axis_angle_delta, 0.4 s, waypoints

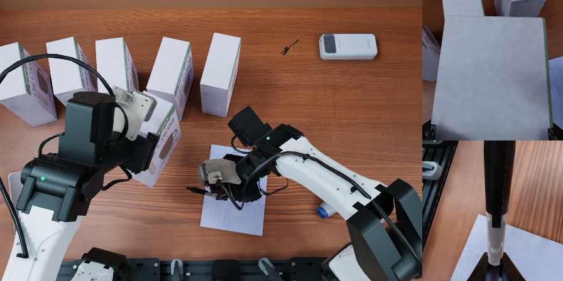R 171 9 97, -33 56 -76, 94 22 -25, 10. L 262 160 265, 54 -28 -79, -45 -89 1, 61. Camera 33 26 911, 31 0 -95, -1 -100 -1

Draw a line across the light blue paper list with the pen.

right position: -0.8 2.2 -2.4; rotation: 0.77 0.00 0.64 26.5; gripper: 0.0
left position: 0.0 0.0 0.0; gripper: 1.9
